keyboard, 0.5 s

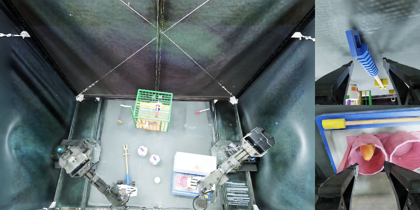R 258 1146 43, 1 100 1, -99 1 15, 41. L -160 1212 56, 5 91 42, -100 1 8, 50. Camera 1234, 2 90 44, 100 -2 0

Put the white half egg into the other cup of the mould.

R> a27 r28 s52 q1 x1
